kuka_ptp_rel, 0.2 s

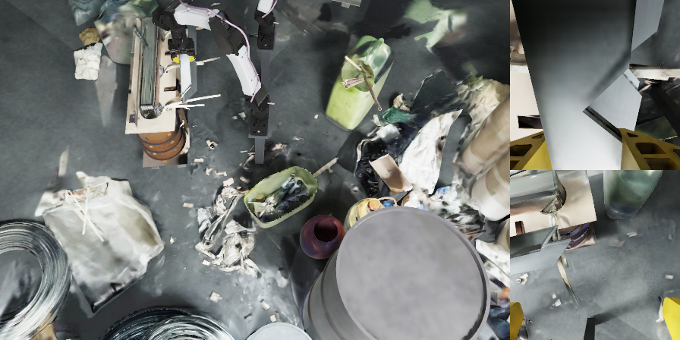R joints -13 77 98 -82 -7 -10, 279 -274 718, 50 0 -87, -1 -100 -1, 94. L joints -29 112 96 -73 0 49, 325 51 518, 1 0 -100, -98 -20 -1, 41. Camera -50 1163 1759, 3 -45 -89, -100 -7 0

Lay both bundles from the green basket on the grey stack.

L: PTP_REL {A1 -0.47, A2 0.28, A3 -1.69, A4 1.67, A5 0.04, A6 0.12}
L: GRIP(0.0)
